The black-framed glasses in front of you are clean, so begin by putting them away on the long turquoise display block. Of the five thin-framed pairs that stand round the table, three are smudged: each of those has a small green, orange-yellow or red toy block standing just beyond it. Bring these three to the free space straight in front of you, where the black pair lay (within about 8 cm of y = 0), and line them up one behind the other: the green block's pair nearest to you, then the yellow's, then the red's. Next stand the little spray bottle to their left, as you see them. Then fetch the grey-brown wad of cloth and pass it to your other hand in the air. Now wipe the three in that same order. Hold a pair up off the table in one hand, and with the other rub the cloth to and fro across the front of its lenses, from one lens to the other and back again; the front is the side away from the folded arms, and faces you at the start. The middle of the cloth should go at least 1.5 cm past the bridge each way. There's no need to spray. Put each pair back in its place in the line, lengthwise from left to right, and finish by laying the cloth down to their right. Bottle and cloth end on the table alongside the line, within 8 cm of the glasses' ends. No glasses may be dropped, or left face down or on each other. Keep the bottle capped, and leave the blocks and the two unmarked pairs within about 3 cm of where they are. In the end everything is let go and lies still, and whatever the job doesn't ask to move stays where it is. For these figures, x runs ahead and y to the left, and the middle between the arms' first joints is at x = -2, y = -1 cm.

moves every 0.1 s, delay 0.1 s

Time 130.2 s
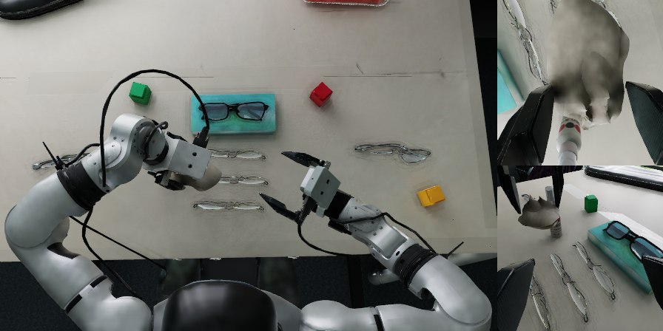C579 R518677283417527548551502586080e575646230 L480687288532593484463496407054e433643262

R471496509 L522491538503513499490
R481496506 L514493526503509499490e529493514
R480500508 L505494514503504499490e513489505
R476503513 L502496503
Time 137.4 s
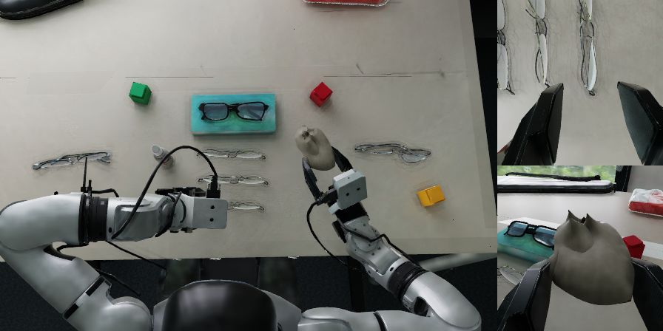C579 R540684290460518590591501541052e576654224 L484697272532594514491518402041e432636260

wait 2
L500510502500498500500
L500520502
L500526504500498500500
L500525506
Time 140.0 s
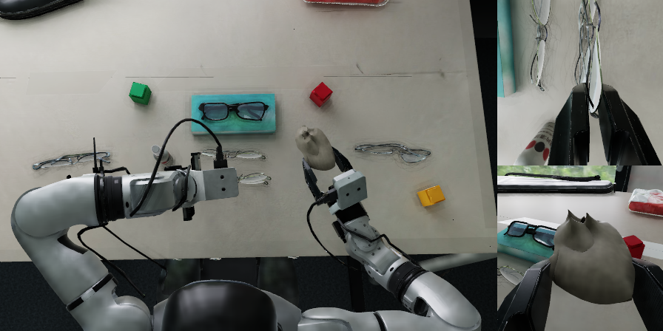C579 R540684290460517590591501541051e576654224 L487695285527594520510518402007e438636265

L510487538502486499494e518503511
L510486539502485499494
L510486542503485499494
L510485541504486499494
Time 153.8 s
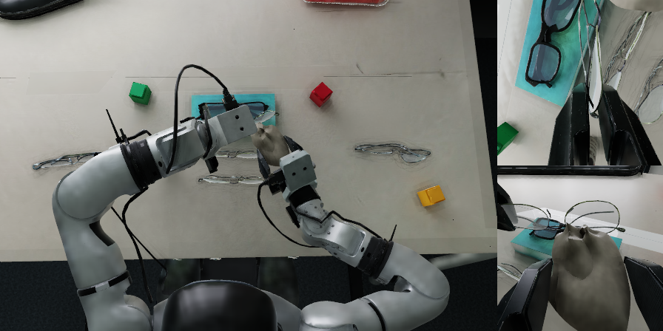C579 R519685296459531586591501542054e571665235 L493689305520593530535521409007e451636270

R503498502
R503498502
R502499502
hold
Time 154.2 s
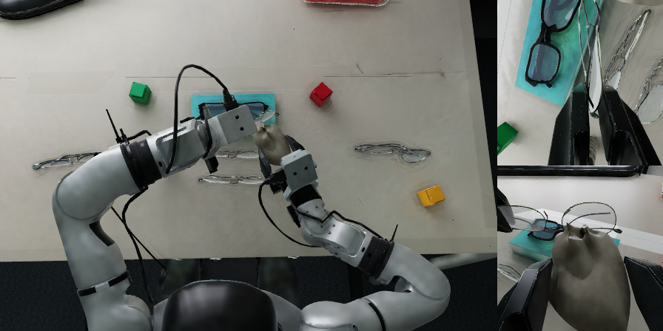C579 R520685296460531586591501542054e571665235 L493689305520593530535521409007e451636270

hold
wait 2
R487500494
R476499489
R469499486
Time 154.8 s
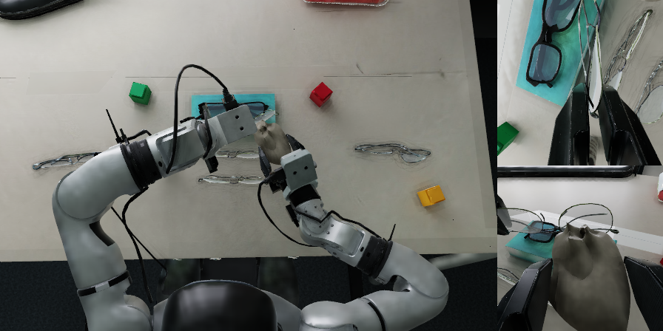C579 R519685296463530588592501539054e570666236 L492689306519593530536522409007e451636270

R477500488500496499490 L503500499
R481502489500496499490 L504500498
R481502489499497499490 L504500498
R479501489499497499490 L503500498
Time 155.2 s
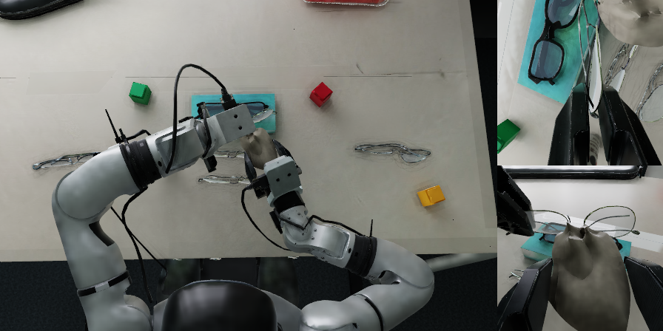C579 R512684293463530588592501538054e567671239 L492689306519593531536523410007e451636270

R482501490500497499490 L503500498
R484501491500497500490 L502500498
R485500492500496500490 L502500498
R485499492500496500490 L502500498
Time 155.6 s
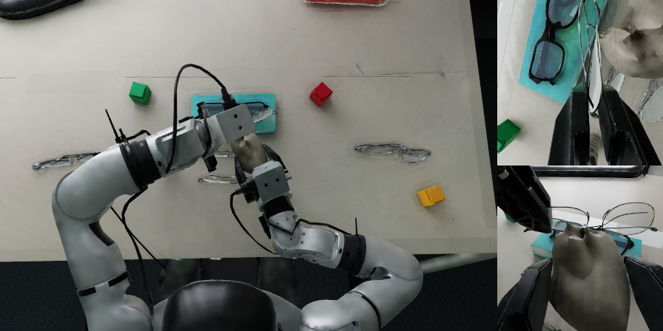C579 R508685292464531588592500538054e564673241 L492689306519593531536523410007e451636270

R485499493500497501490 L501500498
R485498493500497501490
R488498494501496500490
R490498494501496500490 L501501498
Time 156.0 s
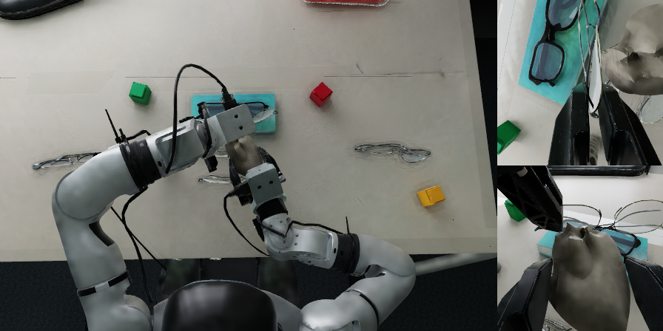C579 R506685291465532588593500537054e562675242 L492689306519593531536523410007e451636270

R490498495501496501490 L501501498
R491498495500496501490
R491498495500496501490
R491498495500495501490
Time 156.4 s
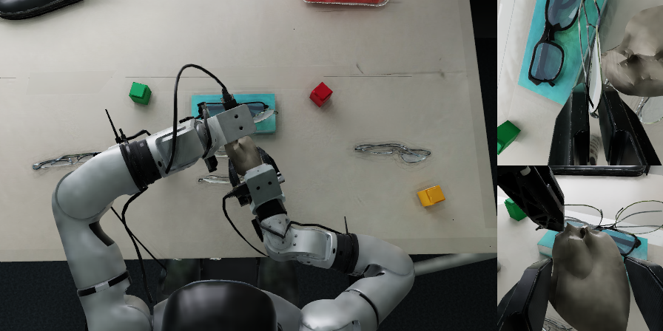C579 R506685290465532588593499537053e562675242 L492689306519593531536523409007e451636270

R491498495500496502490
R491498495500496502490
R494495497504496503490
R498493498508496504490
R511493505507496504490
R522493512505497503490
R522493513503499502490 L498501500
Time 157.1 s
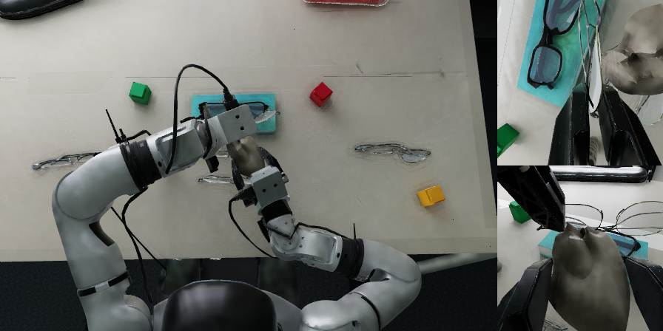C579 R509685291459527587590499543053e566672238 L494689306522592531535522409007e451636270

R527494516502501502490 L496502498
R530494518502501502490 L496502498
R527495516 L497502498
R513496509 L498502498
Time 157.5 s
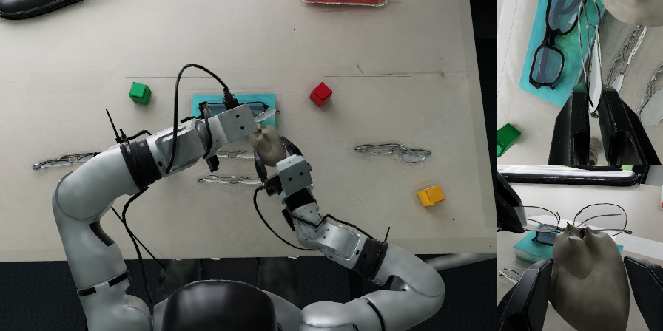C579 R519684296460525588591499541053e570667235 L493689306521593531536523409007e451636270

R503498503 L498502499
R487498494 L498502499
R473498487 L497502499
R468499485 L497501499
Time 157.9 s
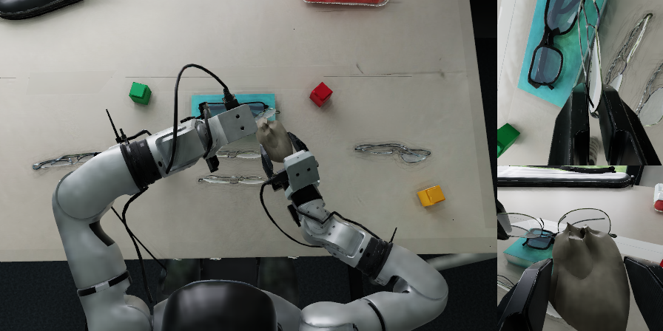C579 R520684296463525589592500538053e570667235 L493689306520593531536522409007e451636270

R463499481500496500490
R461501479500496499490
R463502480500495499490 L502500500
R476502486500496499490 L504500500
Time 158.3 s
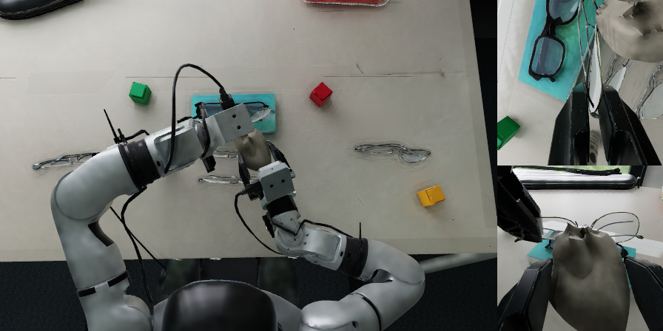C579 R509683292464524590593500537053e565673239 L491689306518593531537523410007e450636270

R487501492500496499490 L505500499
R504500501500496500490 L504500500
R514500506500496500490 L504500500
R520499509 L503500500
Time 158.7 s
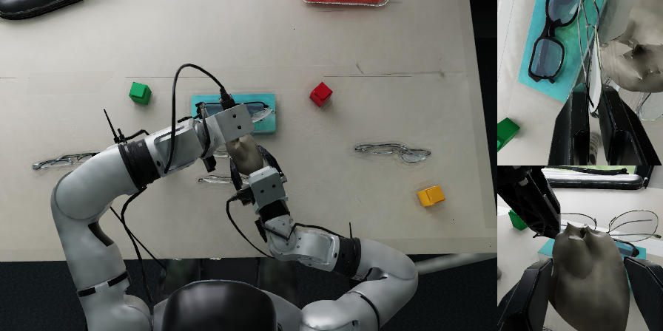C579 R507684291461524589592499540053e564674240 L492689306519593531536522410007e450636270

R515500508
R512498507
R511498507
R514498508
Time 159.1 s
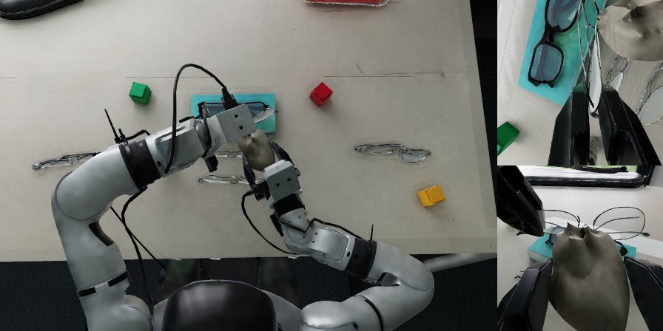C579 R513684293460525588591500542053e568670237 L493689306520593531536522409007e450636270

R511499506
R509499505
R507500504
R507500504
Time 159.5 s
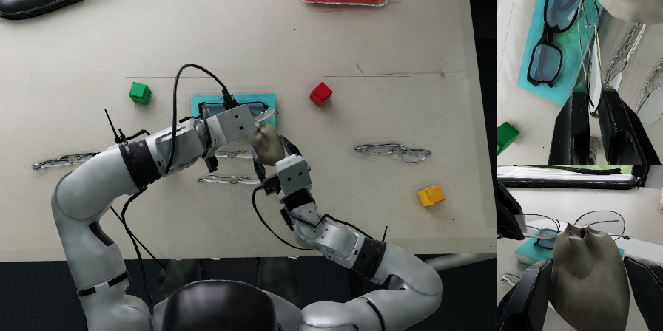C579 R517683296460524589591500541053e570667235 L493689306520593530536522409007e450636270

R507500503
R507500503
R504501502
R502501501
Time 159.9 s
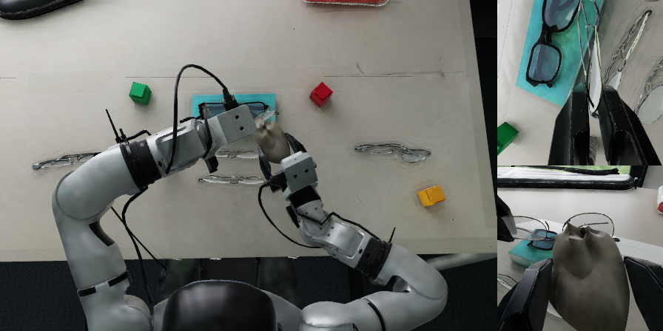C579 R519683296460524588591500541053e571666235 L493689306520593530536522409007e451636270

hold
hold
hold
R513500493
R526500485
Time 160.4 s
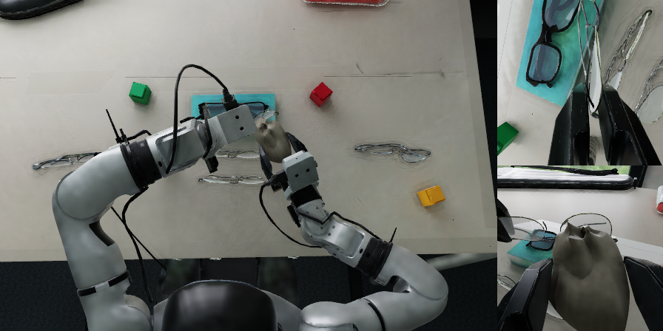C579 R521684296460524589591500541053e571665234 L493689305520593529535521409007e451636270

R521498486 L499500502
R520493492501498503490 L497499504
R527492496501498502490 L497499503
R538494497 L498499502
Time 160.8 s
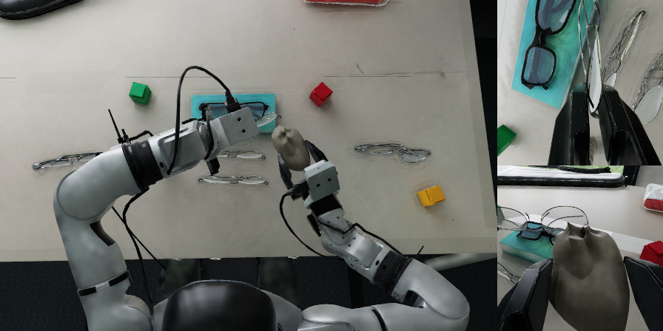C579 R533683292462525589592499540053e575657227 L494689305521593529534521408007e450636270

R522495499 L494503487500505500494
R508496500 L491506472500511500494
R500500500 L495506471500512500494
R500502499 L499505468500514499494
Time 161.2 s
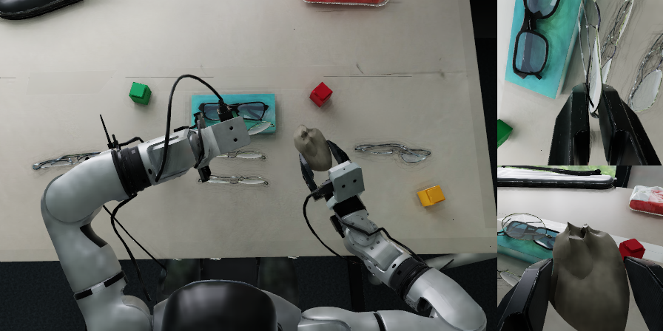C579 R538681292461523589591499540053e576651225 L490691300521594528529521407007e446636269

R500503499 L496506465501515499494
R500503499 L494507463501515499494
R500503499 L496508462500516499494
R500502499 L495508461500516499494
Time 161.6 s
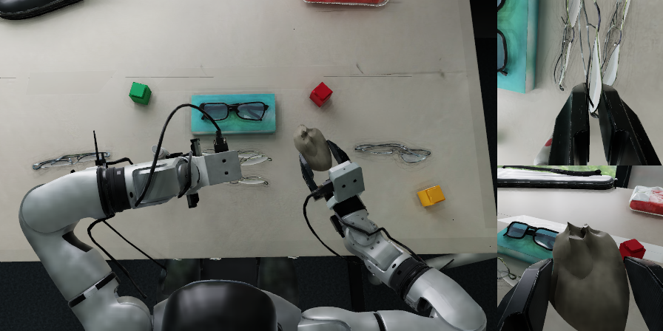C579 R538681292461523589591500540053e576651225 L487694287527594523512520403007e438637265

R500502499 L494508466501515500494
R500502499 L494513469501514500494
L494518472500513500494
L496514481500508500494
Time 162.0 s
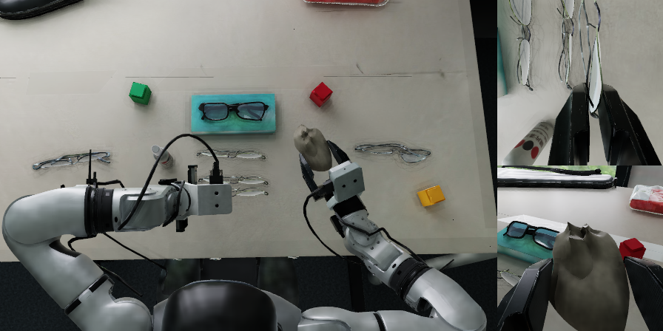C579 R538682292461523589592500540053e576651225 L485697277530593519499521402007e433638262

L499517490500506500494
L499520495500503500494
L499519496
L500516499
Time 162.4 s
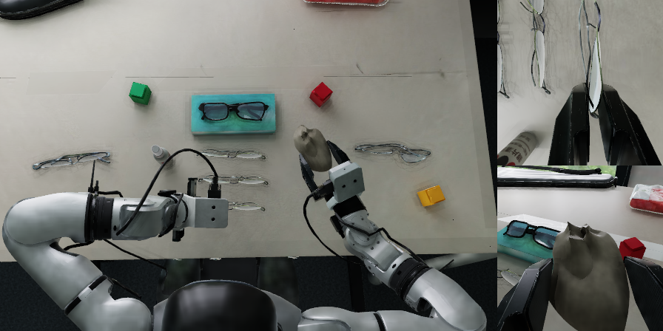C579 R538682292461524589592500540053e576651225 L484702273532593517493520402007e432642261

L500514500
L500514500
L500512500
L500510499
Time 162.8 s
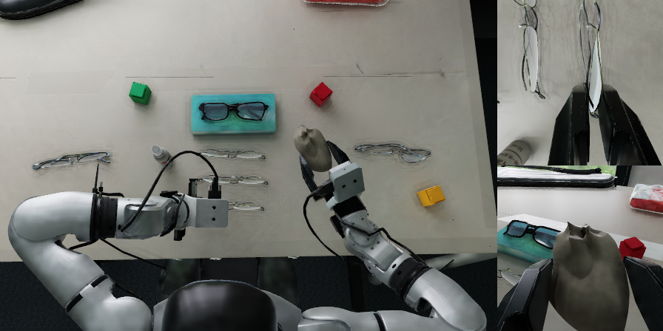C579 R538682292461524589592500540053e576651225 L484707274532593518493521402007e432645262

L500509499
L500510498
L501510498
L501507498500502501530
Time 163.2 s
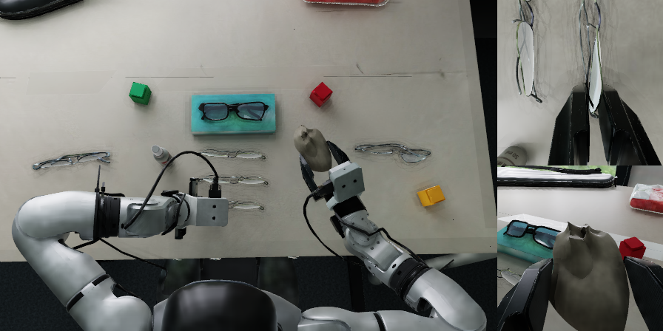C579 R538682292461524589592500540053e576651225 L484710275532593518493521402007e432646262

L501504498500502500530
L500502497500501500521
L500502497
L499502496
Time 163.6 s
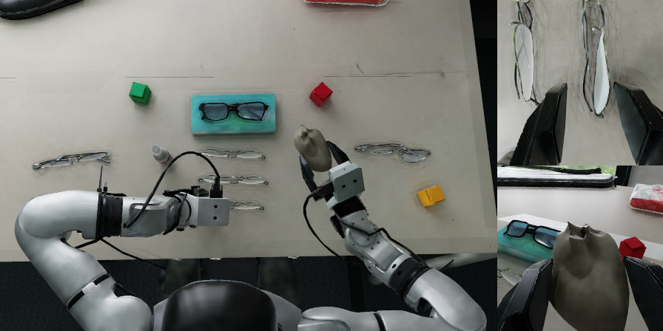C579 R538682292461524589592500540053e576651225 L485711275532593519492522403036e433647262

L499502496
L499502496
L499501497
hold
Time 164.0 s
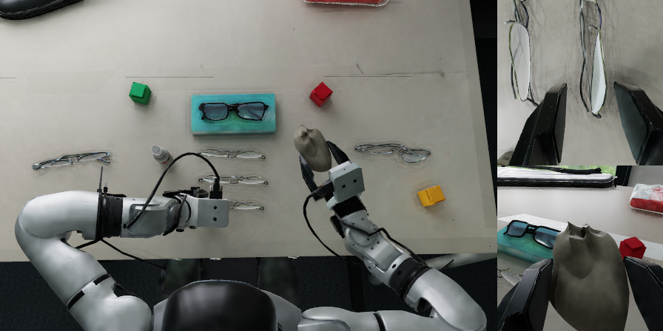C579 R538682292461524589592500540053e576651225 L484711274532593518492522403036e433647262

hold
hold
hold
L500483498
L500465495
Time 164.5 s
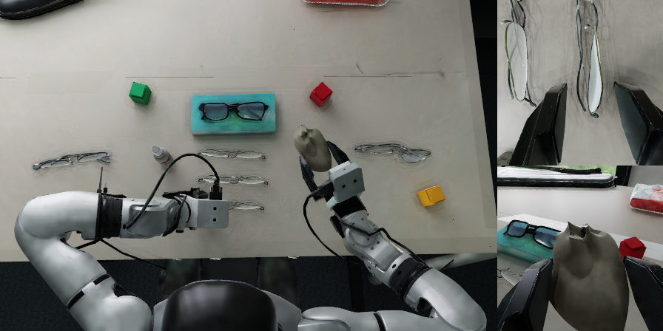C579 R538682292461524589592500540053e576651225 L484710274531593518492522403036e432645262

L501459500499500500500
L502465505497501500500
L502480514496500500505
L502491519497499499505
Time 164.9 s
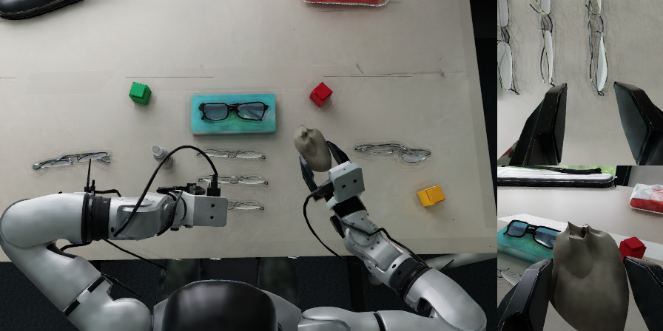C579 R538682292461524589592500540053e576651225 L484698275531594516491519402038e432639261

L502497521
L502498518
L502499515
L502498514500501500500
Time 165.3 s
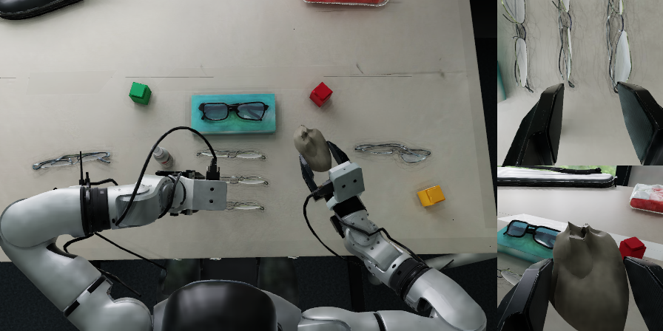C579 R538682292461524589592500540053e576651225 L484698281531594514492518402040e432638261

L502498513
L502497513
L502498512
L502497510
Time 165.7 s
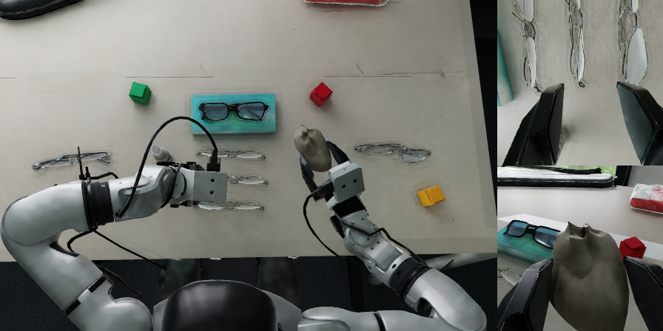C579 R538682292461524589592500540053e576651225 L484698284531594513491517402040e433638262

L502497507
L502497505
L503497504
L503497504
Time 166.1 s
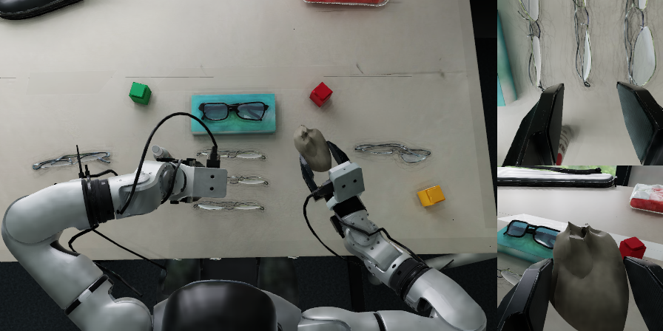C579 R538682292461524589592500540053e576651225 L484698285531594513491517402040e433638262

L502498503
L501499502
L501499501
hold
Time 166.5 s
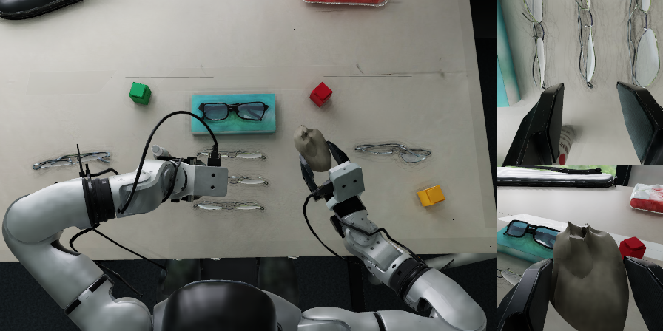C579 R538682292461524589592500540053e576651225 L484697285531594514491517402040e434638262

hold
L503509501500499500500
L506519502500497500500
L504525503
L500526503
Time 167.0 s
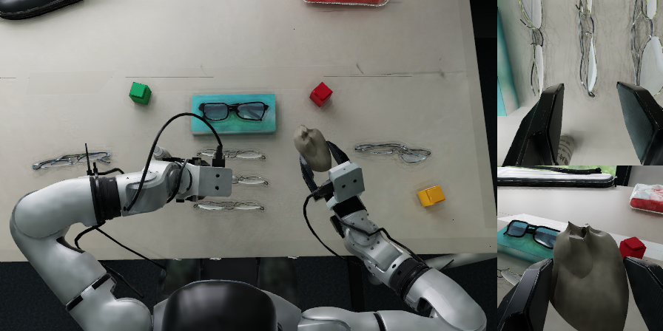C579 R538682292461524589592500540053e576651225 L487702286532594515493518402040e435641264

L498524503
L498522503
L498518502
L498515501
